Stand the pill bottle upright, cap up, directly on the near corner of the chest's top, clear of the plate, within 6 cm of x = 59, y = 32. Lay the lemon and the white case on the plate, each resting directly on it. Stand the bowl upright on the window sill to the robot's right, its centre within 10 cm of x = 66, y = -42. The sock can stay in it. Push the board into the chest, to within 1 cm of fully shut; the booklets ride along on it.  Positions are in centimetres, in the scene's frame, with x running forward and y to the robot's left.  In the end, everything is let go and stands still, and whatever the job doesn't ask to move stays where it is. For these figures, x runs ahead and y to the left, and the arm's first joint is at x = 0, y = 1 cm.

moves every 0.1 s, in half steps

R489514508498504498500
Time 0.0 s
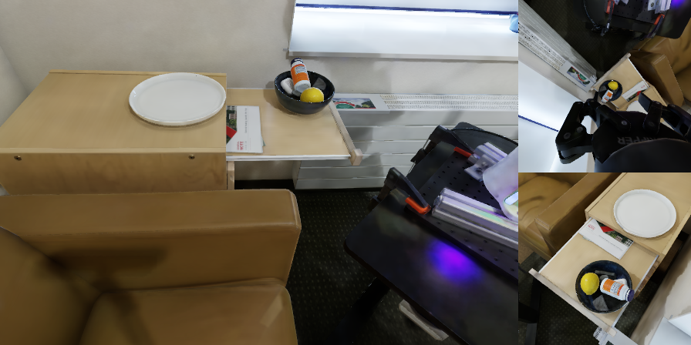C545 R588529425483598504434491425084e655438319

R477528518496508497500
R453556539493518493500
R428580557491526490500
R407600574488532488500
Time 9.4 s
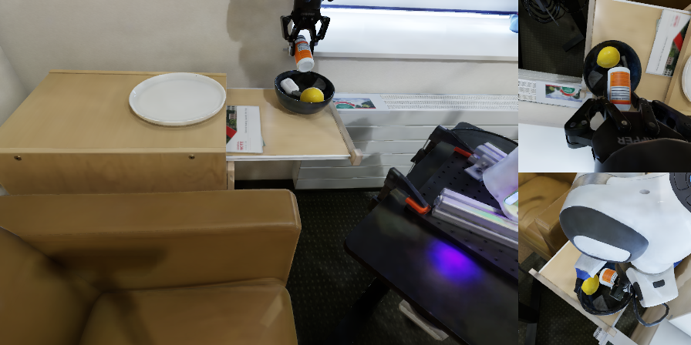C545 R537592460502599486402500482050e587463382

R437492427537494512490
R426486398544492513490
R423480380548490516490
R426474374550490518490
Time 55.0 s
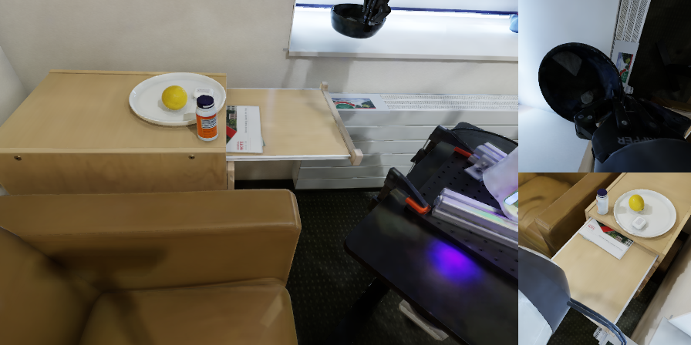C545 R593581495496599516519516403009e620453390

R543538623
R522556587
R505566558
R490564533
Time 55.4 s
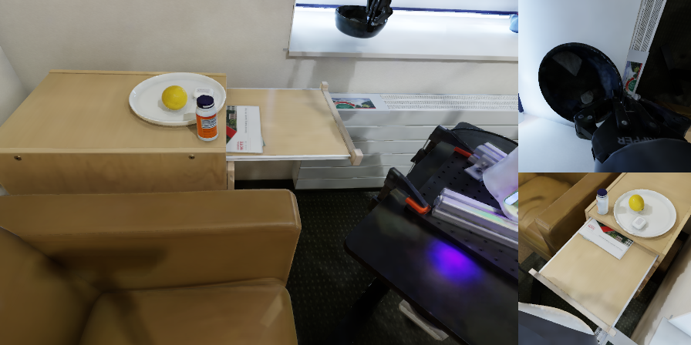C545 R599587507496599515520516403009e622461398

R485554520
R485540518
R489532516
R491522517
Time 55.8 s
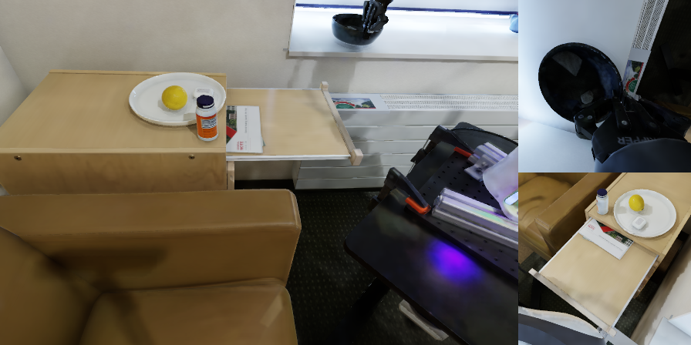C545 R598592507496599513520514403009e621465401

R493518517
R493514517
R493512517
R493510515
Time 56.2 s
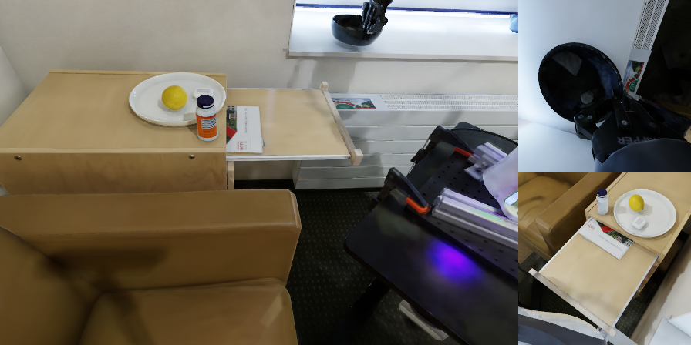C545 R598593507496599513520514403009e621465401

R493510515
R494510513502500500528
R494508509502500500528
R495506505500500500527
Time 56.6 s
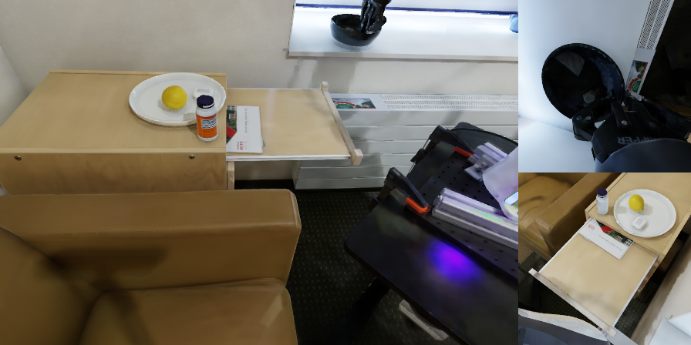C545 R598592510495599516520516403022e621466402

R499510496498500500518
R500516488496500499509
R500518486
R500514488
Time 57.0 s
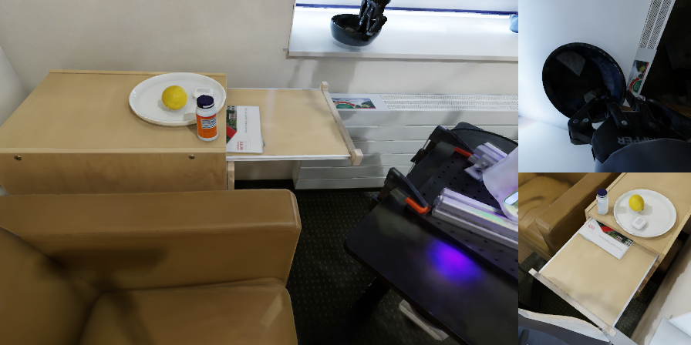C545 R597594510495599515520516403036e621467402

R502508490
R501500494
R503496496
R503496496
R503496496
R503496496
R503496496
R503496496
R503496496
R503496496
R503496496
R503496496
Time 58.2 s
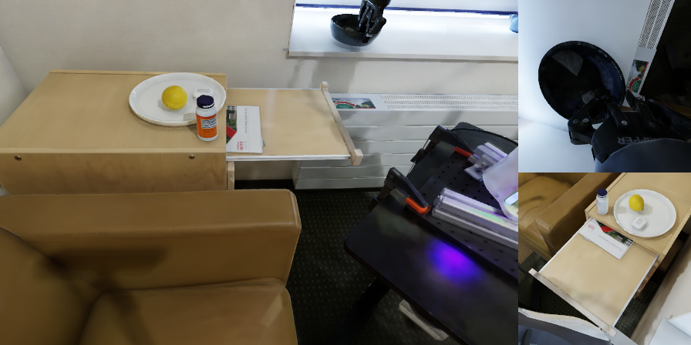C545 R597594509495599515520516403036e621467403

R503498496
R501498496
hold
hold
